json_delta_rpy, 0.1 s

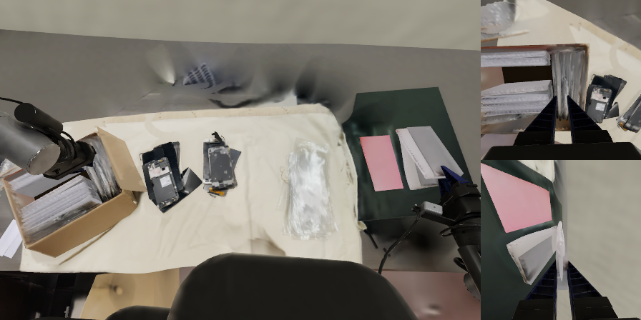R 414 -519 117, 93 14 -35, 35 2 94, 19. L 365 442 119, 19 11 -98, 58 -81 2, 23. Camera 146 8 871, 33 2 -94, 6 -100 0

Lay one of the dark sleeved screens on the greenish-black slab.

{"right": {"position": {"x": -0.8, "y": -2.0, "z": -2.1}, "grip": 0.00}, "left": {"position": {"x": -0.2, "y": 1.5, "z": -1.1}, "grip": 0.21}}
